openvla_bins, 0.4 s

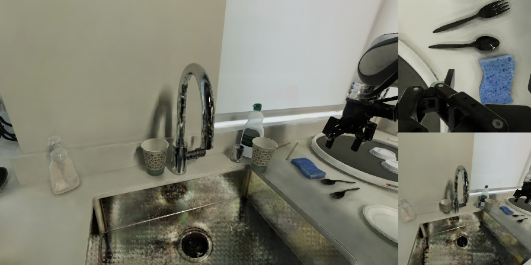R 473 57 646, -13 91 38, -99 -11 -6, 88. Camera 416, 6 -91 -41

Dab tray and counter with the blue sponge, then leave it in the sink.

101 147 163 129 132 124 255
